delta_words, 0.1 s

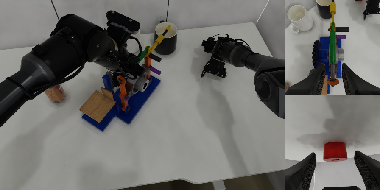R 302 661 589, 30 71 64, -91 0 42, 70. L -39 459 358, 26 87 42, 83 1 -55, 29. Camera 687, 0 86 50, 100 0 0

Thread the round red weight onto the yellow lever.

R right 1 down 7 away 4 tipaway 0 open 1 L right 0 tipaway 0 open 1
